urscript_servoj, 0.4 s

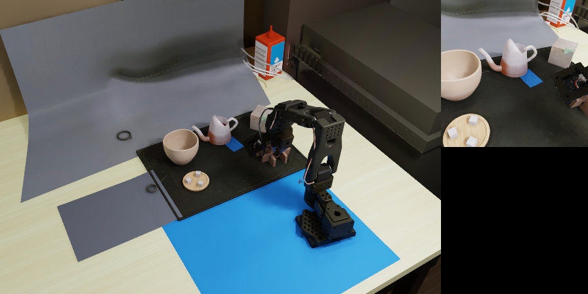R joints -5 0 27 50 2, 221 17 34, 22 1 -98, -97 -8 -22, 2. Camera -517 393 758, 71 -23 -66, -31 -95 0
servoj([-0.0845, -0.0017, 0.4729, 0.8698, 0.0420])
rq_move(249)

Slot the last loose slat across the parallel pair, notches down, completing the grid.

servoj([-0.0833, 0.0476, 0.3960, 0.9555, 0.0368])
rq_move(255)
